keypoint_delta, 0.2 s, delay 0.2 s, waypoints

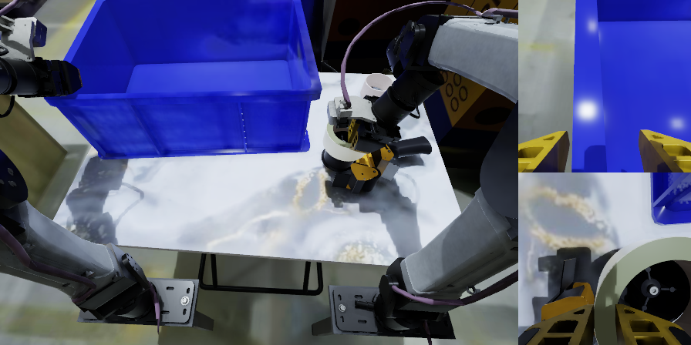R 198 441 358, -33 94 3, 0 -3 100, 13. L -410 354 461, 5 64 77, 100 -6 -1, 47. Camera 562, -1 84 54, 100 1 0

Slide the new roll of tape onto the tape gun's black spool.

R500493504504500510503501483 L496477498493509497484507490
